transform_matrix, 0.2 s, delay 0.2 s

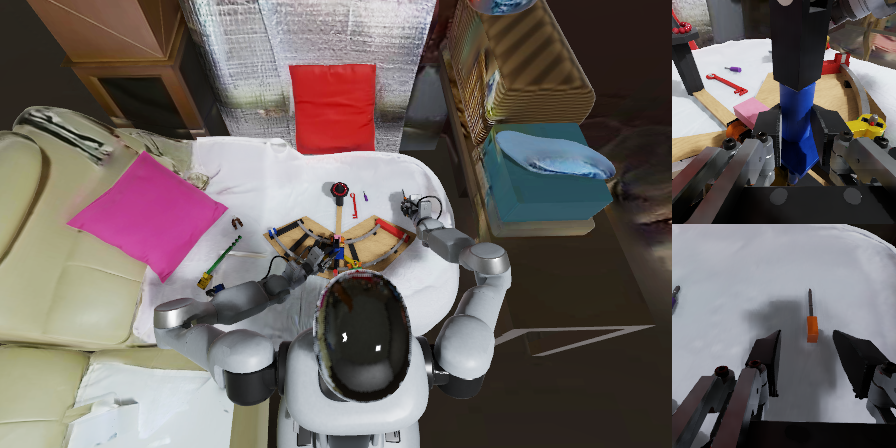R 736 -294 64, 80 10 -59, 10 -99 -3, 43. L 478 29 141, 62 -73 -28, -76 -65 3, 24. Camera -80 34 1396, 47 -1 -88, -2 -100 -1
right matrix: 0.593 0.099 0.799 0.736 0.034 -0.995 0.099 -0.294 0.804 -0.032 -0.593 0.064; gripper: 0.043
left matrix: 0.203 -0.756 0.622 0.478 -0.194 -0.653 -0.732 0.029 0.960 0.028 -0.279 0.141; gripper: 0.024

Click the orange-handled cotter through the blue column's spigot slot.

right matrix: 0.594 0.062 0.802 0.741 0.009 -0.997 0.071 -0.302 0.805 -0.035 -0.593 0.056; gripper: 0.044
left matrix: 0.202 -0.756 0.623 0.478 -0.192 -0.654 -0.732 0.029 0.960 0.028 -0.277 0.141; gripper: 0.000
